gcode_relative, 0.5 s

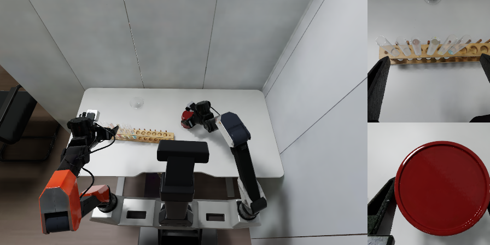R 462 -35 70, 50 56 -66, 74 -68 -1, 77. L 271 327 264, 80 -7 -60, -5 -100 5, 94. Camera -153 -19 1041, 51 1 -86, 4 -100 2

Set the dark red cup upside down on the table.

T1 G91 G1 X0.1 Y-0.5 Z-0.5 A0.1 B0.0 C-0.1 S64.2
T2 G91 G1 X-2.5 Y3.3 Z-1.2 A2.1 B-0.3 C-0.3 S94.6
